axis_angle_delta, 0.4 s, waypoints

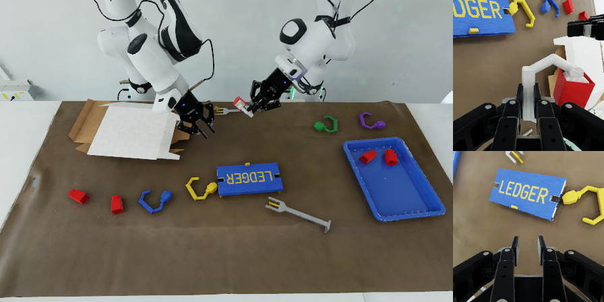R 473 -80 184, 17 52 -84, 39 -82 -42, 28. L 385 71 198, 31 -65 -69, -19 -76 63, 14. Camera 1041 -46 876, -58 3 -82, 2 100 2

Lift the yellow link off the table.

right position: 4.9 -2.6 -3.9; rotation: -0.87 0.38 0.31 11.2; gripper: 2.8
left position: 0.7 -0.5 0.1; rotation: -0.05 -0.29 -0.96 10.1; gripper: 0.0
